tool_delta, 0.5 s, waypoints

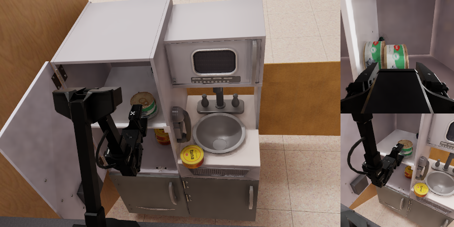R -176 596 577, 11 -8 99, -1 -100 -8, 55. Camera 891, -11 72 69, 99 15 0

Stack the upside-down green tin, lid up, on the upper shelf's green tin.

R491521490500512501501
